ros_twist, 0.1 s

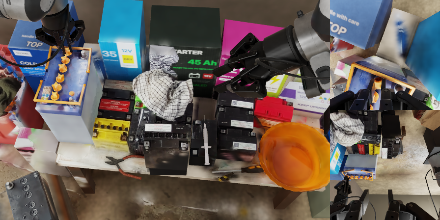R 431 -99 433, 1 74 -67, -100 1 0, 36. L 684 295 227, 1 1 -100, 27 -96 0, 15. Camera 11 10 1049, 49 1 -87, 0 -100 -1

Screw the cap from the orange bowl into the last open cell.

right_twist: {linear: {x: 0.000, y: 0.000, z: 0.000}, angular: {x: 0.00, y: 0.00, z: 0.00}}
right_gripper: {position: 0.036}
left_twist: {linear: {x: -0.001, y: -0.004, z: -0.002}, angular: {x: 0.01, y: 0.00, z: -1.34}}
left_gripper: {position: 0.000}
